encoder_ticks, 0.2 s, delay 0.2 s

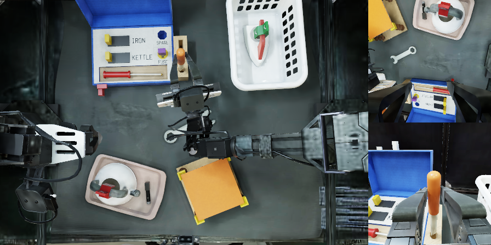R joints 3 30 8 87 -84 -51, 183 10 187, 98 19 -4, 19 -98 -1, 19. L joints -4 -28 18 1 85 85, -7 207 281, -1 -26 -97, 0 97 -26, 54. Camera 0 -2 857, 4 1 -100, 0 -100 -1
2086,2386,2136,3039,1094,1463,19,2007,1733,2256,2058,3010,3020,54

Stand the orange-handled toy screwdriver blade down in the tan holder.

2088,2390,2137,3039,1093,1466,0,2007,1733,2256,2058,3010,3020,53
